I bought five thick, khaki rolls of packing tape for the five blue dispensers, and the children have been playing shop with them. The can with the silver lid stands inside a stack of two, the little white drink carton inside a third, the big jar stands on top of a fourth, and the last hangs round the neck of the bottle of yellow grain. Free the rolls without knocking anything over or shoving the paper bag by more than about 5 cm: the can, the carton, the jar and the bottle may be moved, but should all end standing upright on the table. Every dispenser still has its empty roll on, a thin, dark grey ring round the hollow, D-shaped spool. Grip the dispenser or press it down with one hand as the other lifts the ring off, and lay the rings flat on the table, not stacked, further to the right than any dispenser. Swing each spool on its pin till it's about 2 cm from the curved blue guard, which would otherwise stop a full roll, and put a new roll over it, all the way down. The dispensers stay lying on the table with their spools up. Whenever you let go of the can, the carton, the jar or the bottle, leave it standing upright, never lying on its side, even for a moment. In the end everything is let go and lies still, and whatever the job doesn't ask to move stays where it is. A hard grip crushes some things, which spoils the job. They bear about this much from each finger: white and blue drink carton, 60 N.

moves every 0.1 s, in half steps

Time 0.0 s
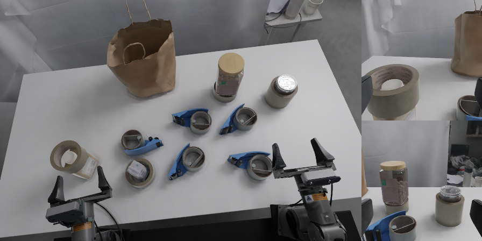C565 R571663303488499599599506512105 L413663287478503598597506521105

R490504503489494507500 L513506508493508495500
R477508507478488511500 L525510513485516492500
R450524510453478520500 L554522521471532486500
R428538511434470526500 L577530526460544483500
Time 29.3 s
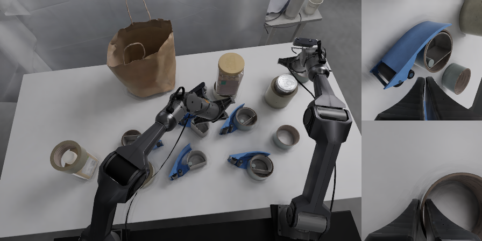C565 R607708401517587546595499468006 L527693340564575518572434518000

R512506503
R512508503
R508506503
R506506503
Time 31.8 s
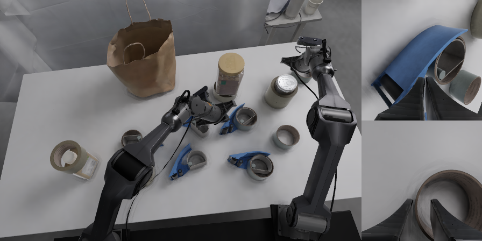C565 R609703398517587545594499466018 L529702342563576518573435519000

R441370456 L512536499
R402378444499504506500 L506536497
R380384431499508510500 L503538492
R369400415496514518500 L503530492
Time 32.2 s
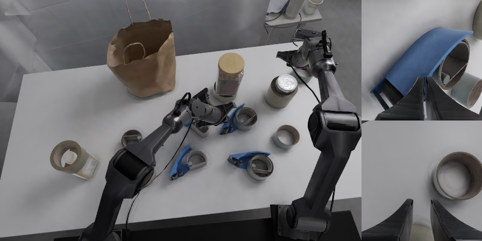C565 R595687389515589543593503463018 L530704343564574519572433519000

R371416404495520524500 L501526492
R380450391489524525500 L501526490
R384476381485528526500 L499526490
R393506368477530525500 L499526490
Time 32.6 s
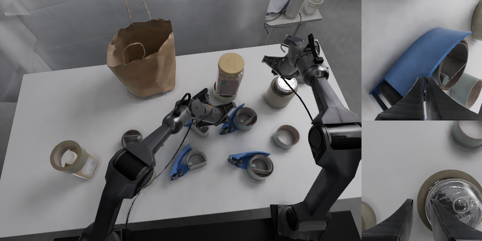C565 R576682372509593534586510450018 L530704343565574519571432518000

R400524361471532523500 L499526490
R413536356466532518500 L499524490
R419542357464532516500 L499524492
R433536371466528512500 L499522492
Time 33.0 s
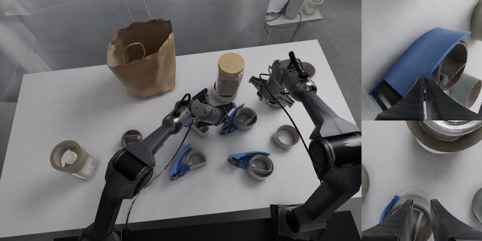C565 R563690349505599513575505434018 L530704343565573520571432518000

R443530386471524510500 L499522492
R459518420479518507500 L499520492
R471512444487512506500 L499520492
R482500468496506503500 L499520492
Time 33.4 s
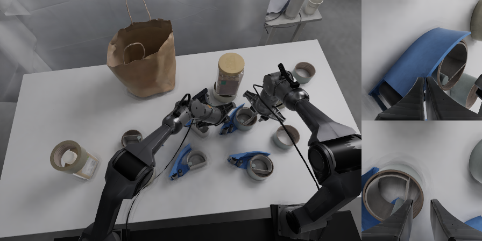C565 R557696337502600500567499426018 L530704343565573520571432518000

R486490482 L499520492
R489482493 L499520492
R488480497 L499520492
R490480497 L499520492
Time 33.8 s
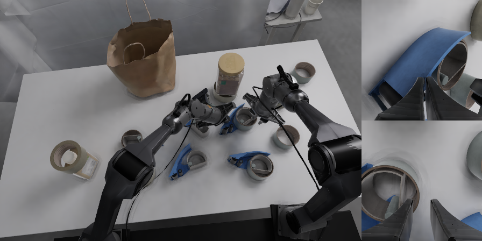C565 R557696336502600499566498425018 L530704343565573520571432518000

R490480497 L499520492
R492484497 L499520492
R494492497 L499520492
R498496500 L499520492
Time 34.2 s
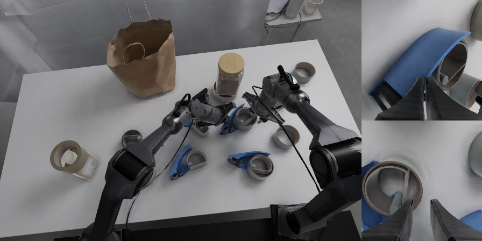C565 R556694336502600501567500426018 L530704343565573520571432518000

L499520492
L499520492
L499520492
L499520492
R500516500 L499526490
R502534502498500502500 L497532490
R502548502 L497530490
R501558504 L497530490
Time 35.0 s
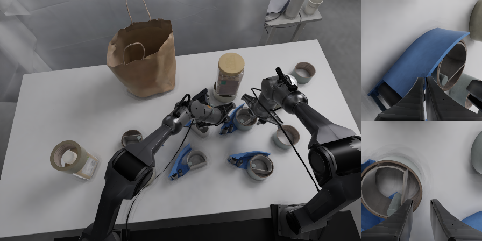C565 R555698335501600500567499425018 L531704343566573521570431518000

R501556504 L497530490
R501550504 L497530490496502503500
R503544504 L497530490496500503500
R503540504 L495530489496502503500
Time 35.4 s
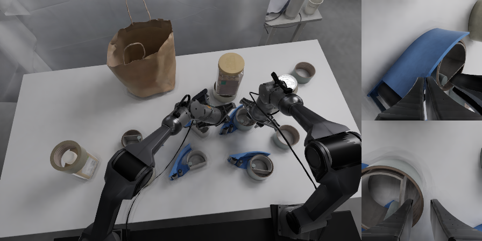C565 R555704336501600500567499425018 L531704343566572521570431517000

R504530502500500500492 L495530489495502505500
R504520502500500500492 L496530487493502505500
R504514502500500500495 L495530489493502505500
R504510502 L495530489493502505500
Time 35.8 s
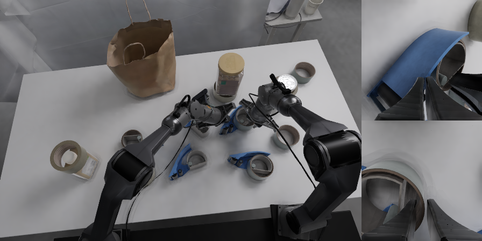C565 R555706336501600500567500425011 L531704343566572522570430517000

R504510500 L496530487493502505500
R504512500 L496530487493502505500
R504510500 L495530489493502505500
R502506500 L495530489493502505500
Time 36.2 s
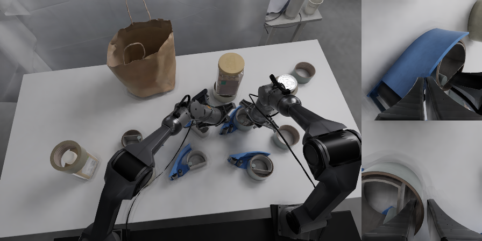C565 R555707336501600500566499425011 L531704343566572522570430517000

L495530489493502505500
L496530487493502505500
R500500500500498500489 L495530489493502505500
R500500500500500500489 L495530489493502505500
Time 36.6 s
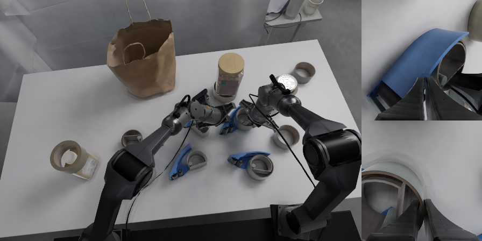C565 R555707336501600500567500425004 L531704343566572522570430517000

L495530489493502505500
L495530489493502505500
L496530487493502505500
L496530487493502505500
L495530489493502505500
R504494499 L495530489493502505500
R506486497500504500497 L496530487493502505500
R507488493500518500496 L495530489493502505500
R505488489500530500497 L495530489493502505500
R504488486500538500497 L496530487493502505500
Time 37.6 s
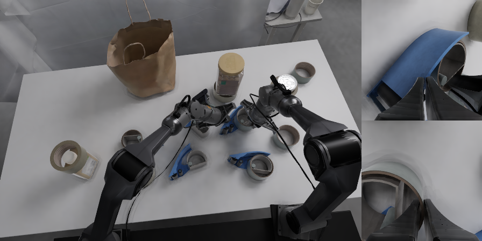C565 R555707335500600499560499420004 L531704343566572522570430517000

R502490486502540500497 L495530489493502505500
R497490488502542500497 L493528491493502505500
R496490487502542500496 L493528491493502505500
R494490487500542500496 L493526493493500505500
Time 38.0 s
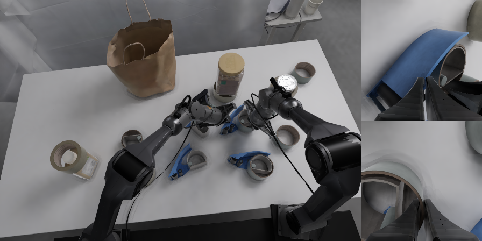C565 R554707332500600499541499409004 L531704343566571522570430517000

R493492489502542500497 L493526493493500505500
R491492489502542498497 L493526493493500505500
R491492491502542498496 L493526491493502505500
R491492493502536500497 L493526493495502505500
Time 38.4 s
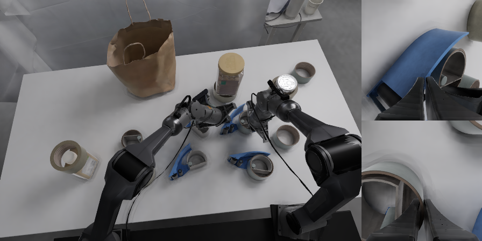C565 R552707330500600498519498402004 L531704343566571522570430517000

R493492495502530500497 L493526493495500505500
R496492498502518500497 L493526493493500505500
R498492500502510500497 L493526491493500505500
R500492502 L493526493493500505500
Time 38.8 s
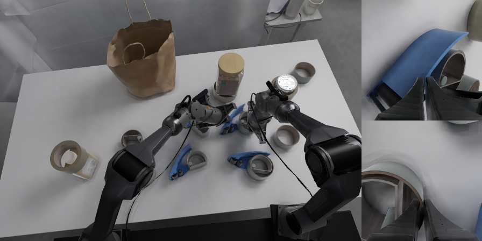C565 R551707330500600498510498401004 L531704343566571522570430517000

R500492502 L493526493493502505500
R500492502 L493526493495502505500
R500492502 L493526491495502505500
R502492502 L493526491493500505500
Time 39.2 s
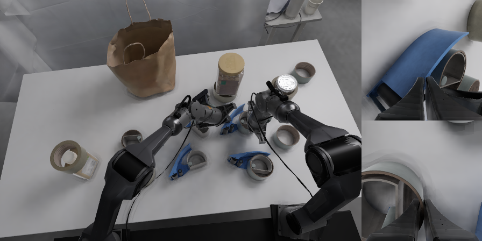C565 R550706330500600498509498400004 L531704343566571522570430517000

R502494502 L493526493493500505500
L493526493493500505500
L493526493493500505500
L493526493495502505500
L493526493495502505500
L493526491493502505500
R498490502 L493526493493500505500
R496482503 L493526493493500505500
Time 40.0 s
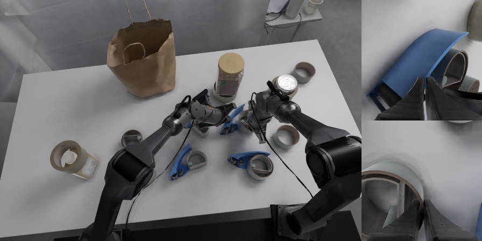C565 R550706330500600499509499400004 L531704343566571522570430517000

R496464503 L493526493493500505500
R496450501 L493526493493502505500
R498444498 L493526493495502505500
R498446498 L493526493495502505500
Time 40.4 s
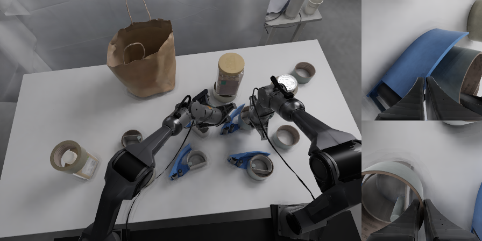C565 R550698331500600500509500400004 L531704343566571522570430517000

R499444496 L493526493493500505500
R499444496 L493526491493500505500
R499444496502500500497 L493526493493500505500
R499446496504500500497 L493526493493502505500
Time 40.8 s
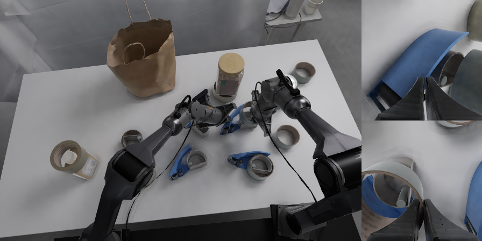C565 R550690331500600501509501400004 L531704343566571522570430517000

R514462500504502500497 L493526493495502505500
R532474504504500499497 L493526491495502505500
R574494501500498498497 L497510496493500505500
R613506496497496496497 L498494500493500505500
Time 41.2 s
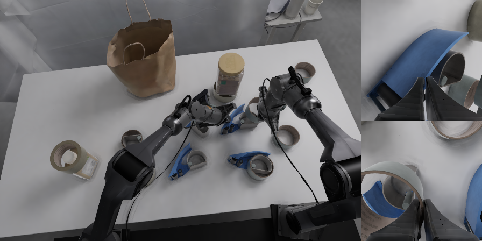C565 R558686332500600504508504400004 L531704343566572521570431517000

R647516484491490495497 L494470499493502505500
R660520475488486497497 L488448497
R665520488494476499497 L477428493
R663518502498470500497 L468408496
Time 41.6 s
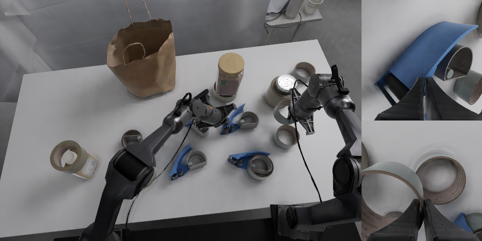C565 R585688330501600501514501401004 L529704339562577515574436520000

R641530515500458498497 L475406493505502493500
R622542525502452496497 L485408492508504487500
R588558521500448496497 L502424468509520477500
R565568514496450498497 L515438439506536468500
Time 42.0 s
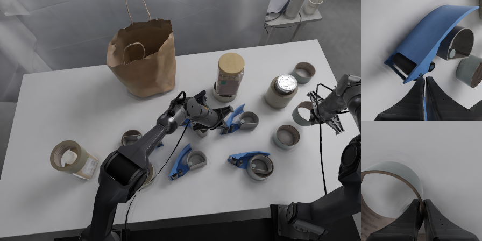C565 R604695331502600500537500407004 L526700333565576507574435516000

R537570509496464498497 L527444411505548456500
R517570506498480500497 L533442395506554448500
R505558505500492500497 L534440403511548447500
R500548502 L532438419514538449500
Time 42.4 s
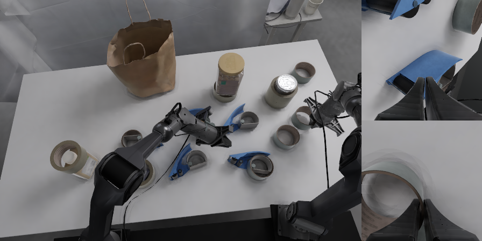C565 R608705332502600500547499412004 L530702315578560485561421500000

R500530500 L528440449515524460500
R500518500 L526442469516516468500
R500510500 L521442491515508478500
R500510498 L516442504512504483500
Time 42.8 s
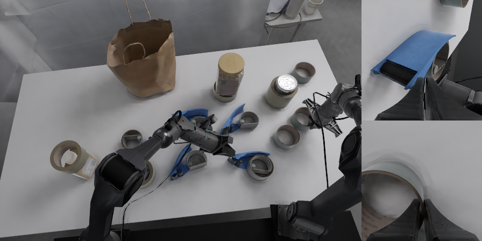C565 R608707333502600500547499412004 L533701308583552479551414492000

R500510498 L513442512510500487500
R500510498 L510444513510500487500
R498508498 L510444513510498487500
R498504498 L510444513509498489500
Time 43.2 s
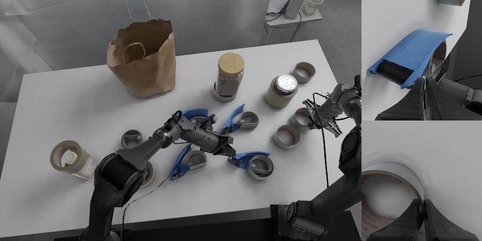C565 R608707332502600500548499412004 L533700308584550479549414491000

L508450513507498491500
L507466511505498493500
L503482506
L500494504
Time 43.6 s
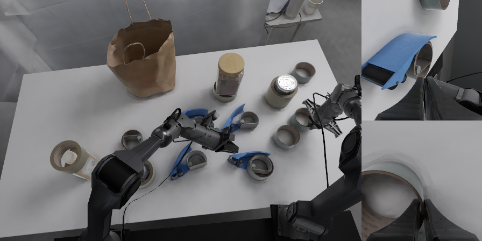C565 R608707332502600500548499412004 L535694309586547480546412489000

hold
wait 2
R498502500500500502514 L512512497502500500500
R498502500500500502514 L525524495
R498480500500500500511 L531534498
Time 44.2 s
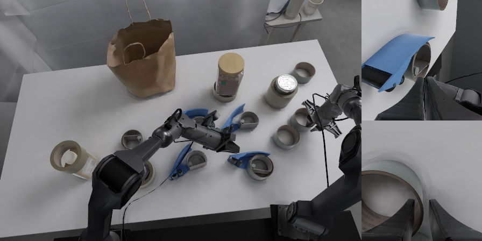C565 R608708332502600499549498413016 L536695309586547481545412489000

R500454502 L533546496
R500428504 L527548497
R501408504 L520546500
R494422497502490500500 L512544501
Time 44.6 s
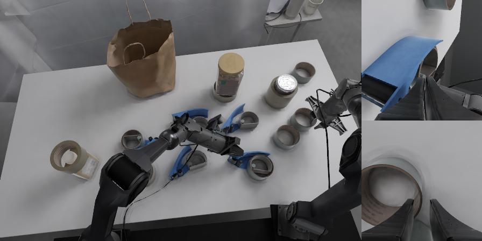C565 R608700332502600499549498413017 L540701308586547481546412489000

R485440488500480502500 L508542503
R465464472497454506500 L502542502
R447474457497432508500 L498542500
R430482443497412512500 L498534498
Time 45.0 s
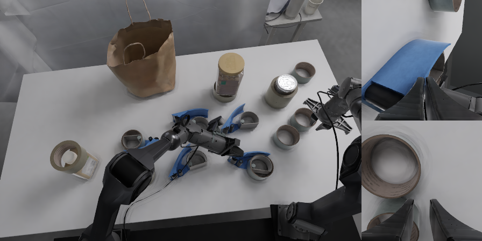C565 R605695327500600498570499428017 L541704308587546481545411488000

R421486436496404514500 L496528498
R419488434500400514500 L496526498
R419488434502398516500 L496526498
R419488436506398517500 L496528498499500506500
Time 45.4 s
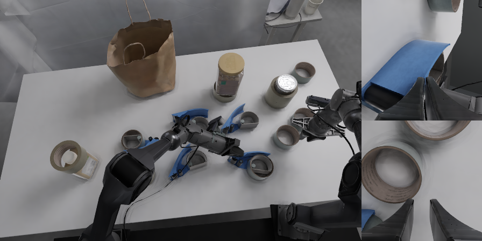C565 R594694316494600495597505476017 L541704308587546481544411488000

R421488438510398517500 L496528498499500506500
R423490438514398516500 L496526498
R425490440516398516500 L496524498
R428492445520398515500 L496522498
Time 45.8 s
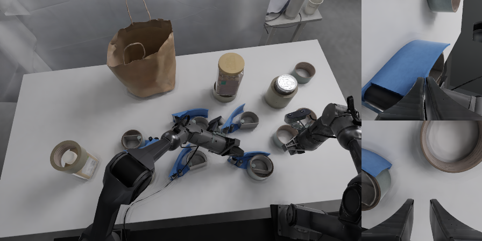C565 R583694306487599494593514533017 L541704308587546481544411487000

R428494447522398515500 L496522498
R430494449525400513500 L497520496
R432494449527400513500 L497518496
R433494452529402514500 L497518496
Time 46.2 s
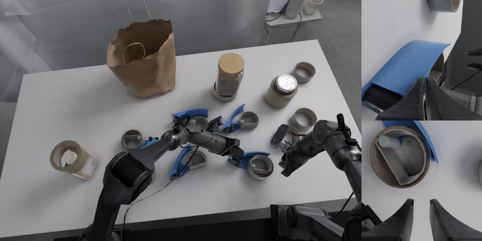C565 R573694298482598497559514579017 L541704308587545481544411487000

R433494452528404516500 L497518496
R439494458527416513500 L497518496
R446496465523426513500 L497518496
R459498477519446510500 L497518496
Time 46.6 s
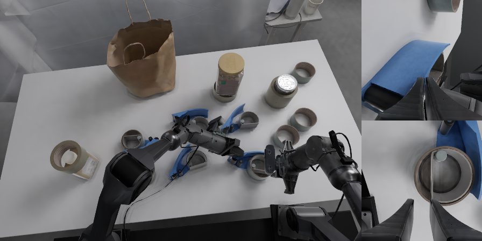C565 R563695291476597499516505599017 L541704308587545481544411487000

R467502486515462510500 L497518496
R479500493509480507500 L497518496
R486496500505490505500 L497518496
R492494503 L497518496
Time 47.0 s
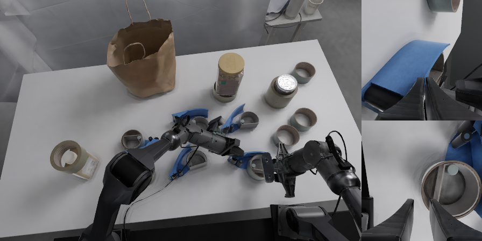C565 R561696290473596500504501600017 L541704308587545481544411487000

R492494503 L497518496
R494494503 L497518496
R494494503 L497518496
R494494503 L497518496
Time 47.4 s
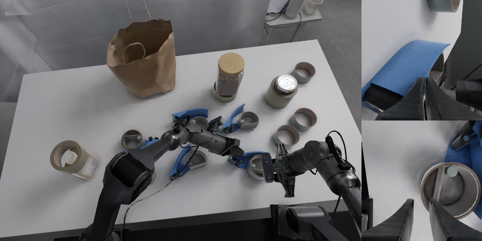C565 R560695290473596500503501600017 L541704308587545481544411487000

R496496503 L497518496
R498496502 L497518496
R500496502 L497518496
L497518496
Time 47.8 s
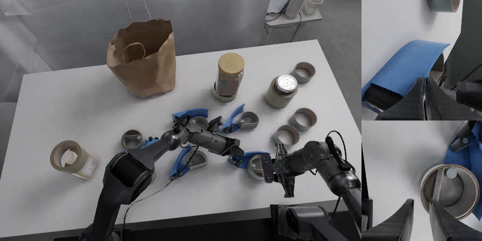C565 R560695290472596500503500600017 L541704308587545481544411487000

L497518496
L497518496
R496504501 L495526495
R492512501500502498500 L493534495
R490522501 L493532495
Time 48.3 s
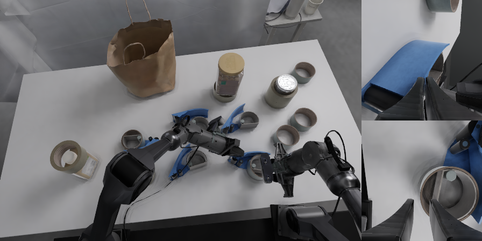C565 R559695291472596501502499600017 L541704308588544481543410487000

R492532499 L493532495497500506500
R495544495 L493530495497500508500
R493548495 L491530495497500508500
R495550495 L491530495497500508500
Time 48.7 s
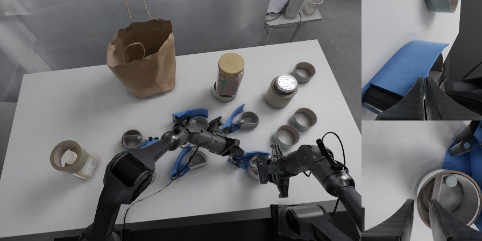C565 R558700291473596503503498600017 L541704308588544481542410487000

R495548495 L491530495497500508500
R497542494 L493530495497500508500
R499538494 L490530497497500508500
R501528492498498500494 L491530495497500508500
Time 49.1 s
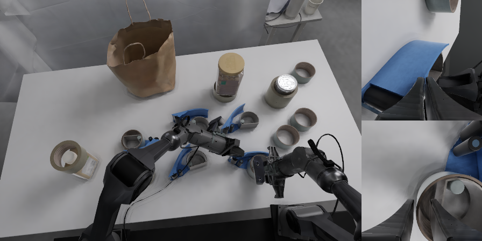C565 R557706291472596502504499600016 L541704308588544481542410487000

R501518492498498498494 L491530495497500508500
R501512490 L491530495497500508500
R501510490 L492530497497500508500
R503510490 L490530497497500508500
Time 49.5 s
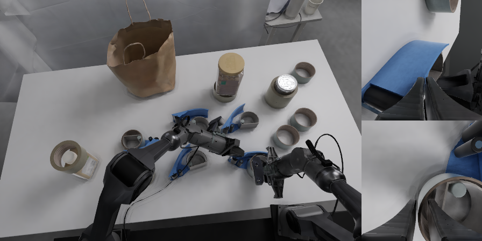C565 R556707291473596503503498600012 L541704308588544481542410487000

R503508490 L491530495497500508500
R503508492 L491530495497500508500
R503504494 L492530497497500508500
R502502496 L490530497497500508500
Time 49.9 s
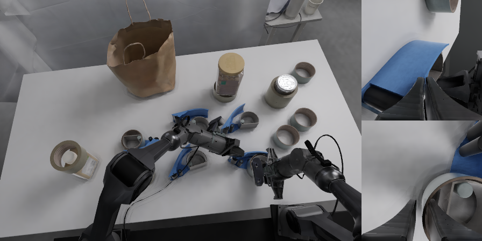C565 R557708290473596501503500600012 L541704308588544481542410487000

L493530495497500508500
R502500500498500500488 L493530495497500508500
R502500500500500500488 L491530495497500508500
L493530495497500508500
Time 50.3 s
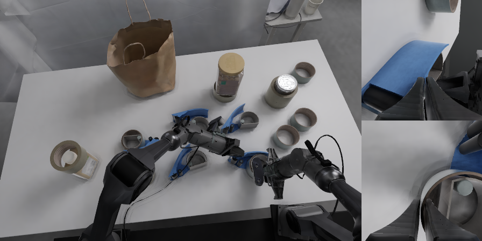C565 R557708291473596501504500600004 L541704308588544481542410487000

L490530497497500508500
L491530495497500508500
L493530495497500508500
L493530495497500508500
R498494498500504502496 L491530495497500508500
R497486496500508502496 L491530495497500508500
